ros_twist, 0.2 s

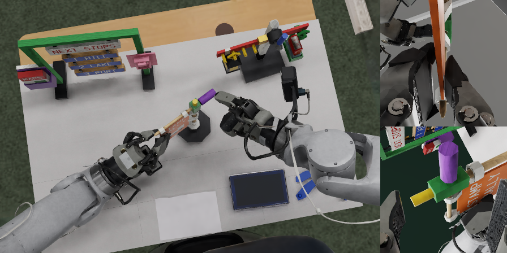R 409 -72 267, 63 61 -48, -46 -21 -86, 66. L 388 55 206, 41 -87 27, 90 43 2, 3. Camera 225 27 1186, 17 -3 -99, -17 -98 0

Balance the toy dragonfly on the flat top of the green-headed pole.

right_twist: {linear: {x: -0.017, y: -0.017, z: 0.015}, angular: {x: 0.00, y: 0.00, z: 0.00}}
right_gripper: {position: 0.066}
left_twist: {linear: {x: 0.000, y: 0.000, z: 0.000}, angular: {x: 0.00, y: 0.00, z: 0.00}}
left_gripper: {position: 0.000}
